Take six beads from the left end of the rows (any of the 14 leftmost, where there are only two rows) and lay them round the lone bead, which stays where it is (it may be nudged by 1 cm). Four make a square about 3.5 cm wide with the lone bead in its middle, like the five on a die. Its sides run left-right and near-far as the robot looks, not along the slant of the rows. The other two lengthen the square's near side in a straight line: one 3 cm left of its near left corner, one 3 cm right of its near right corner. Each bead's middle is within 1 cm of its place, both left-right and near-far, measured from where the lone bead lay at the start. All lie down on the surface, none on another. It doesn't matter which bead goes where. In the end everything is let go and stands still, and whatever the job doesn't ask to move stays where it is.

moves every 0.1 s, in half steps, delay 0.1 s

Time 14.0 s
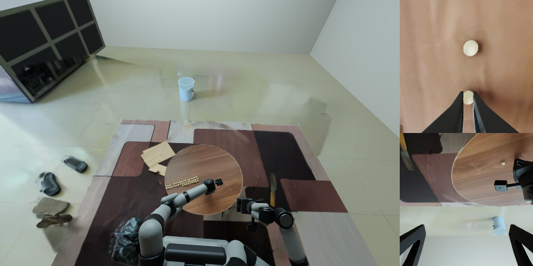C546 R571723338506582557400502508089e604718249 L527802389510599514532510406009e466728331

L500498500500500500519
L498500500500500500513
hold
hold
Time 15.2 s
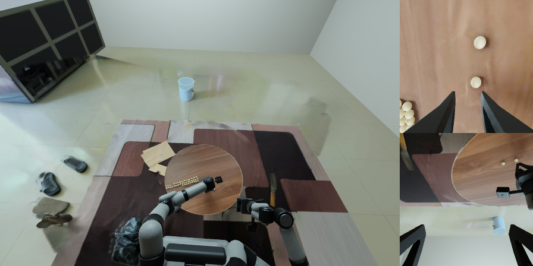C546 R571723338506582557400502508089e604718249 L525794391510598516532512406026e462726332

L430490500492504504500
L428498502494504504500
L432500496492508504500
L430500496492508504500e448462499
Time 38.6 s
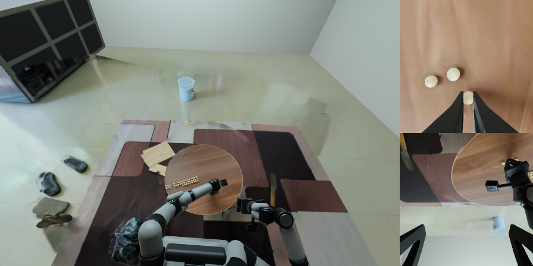C546 R571723338506582557400502508089e604718249 L535801387510599512532509406009e473725332

L497504512
L497500512
L499498512
L499498512e500492504
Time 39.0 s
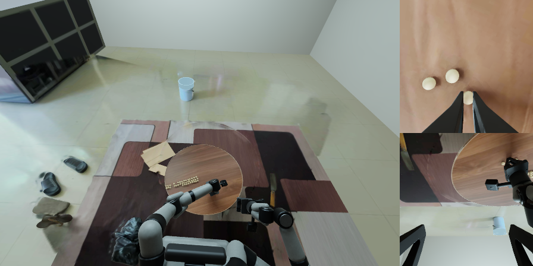C546 R571723338506582557400502508089e604718249 L535802387510599512532509406009e474725331

L497498512
L498498504
hold
hold
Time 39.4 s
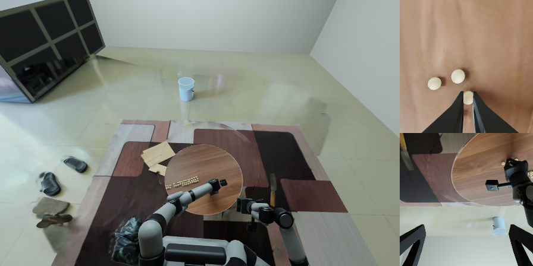C546 R571723338506582557400502508089e604718249 L535802388509599514532510406009e474725332

L498500502500500500519
L500498502500500498519
L500500500500500500512
hold
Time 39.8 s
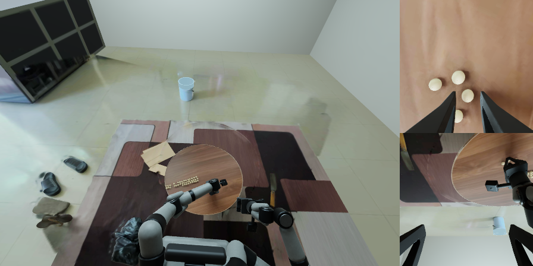C546 R571723338506582557400502508089e604718249 L535802389510598514532510406026e474725332

hold
hold
L498494500
L498486500
L492466502
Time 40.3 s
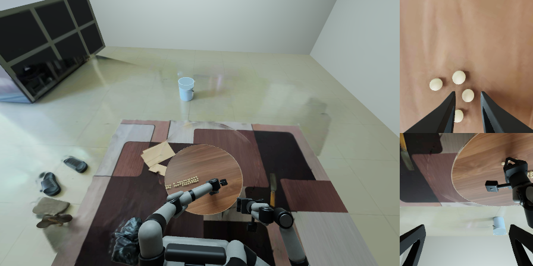C546 R571723338506582557400502508089e604718249 L535801389510598514532511406026e473724332

L486450501
L460456504496500502500
L438474506494500502500
L430486508496498504500
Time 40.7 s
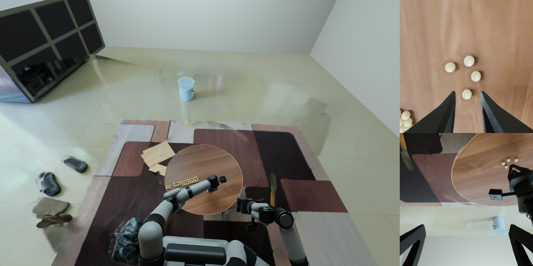C546 R571723338506582557400502508089e604718249 L531793390510598514532510406026e468721334

L428496506494500504500
L430500504492502502500
L426498508494500502500
L448500505e468474502
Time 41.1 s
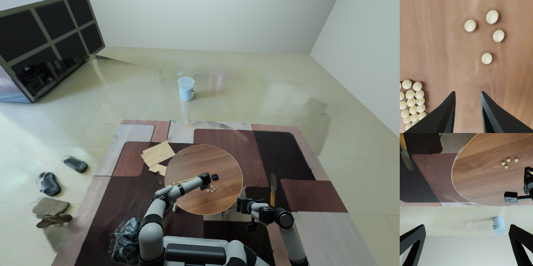C546 R571723338506582557400502508089e604718249 L516792392508599511533508406026e458717335

L454502501494502502500e472472502
L446498509496504502500
L423498513494500504500
L442502505496498504500
